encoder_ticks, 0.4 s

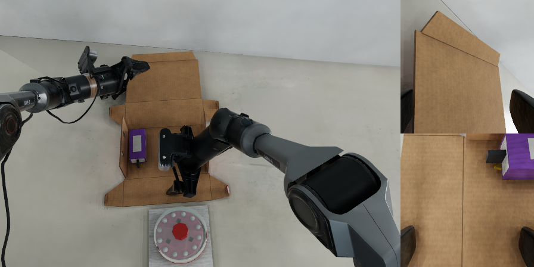R joints 36 131 -88 47 44 -96, 326 75 15, -9 54 -84, 99 16 -1, 91. L joints 4 139 -88 77 -43 -113, 574 199 55, 66 -61 -43, 1 -57 82, 83. Camera 21 -21 713, 51 5 -86, 9 -100 0
2463,3536,1047,2585,2546,954,91,2089,3631,1052,2920,1554,764,83

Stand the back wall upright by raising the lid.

2470,3559,1059,2590,2529,944,92,2088,3521,1134,3005,1549,889,84
